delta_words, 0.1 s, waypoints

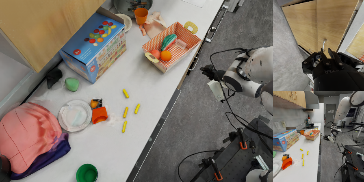R 388 972 616, -43 60 68, -56 -76 31, 29. Camera 906, 0 89 45, 100 0 0

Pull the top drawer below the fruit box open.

R down 10 away 18 tipaway 2 cw 3 tipleft 1 open 1
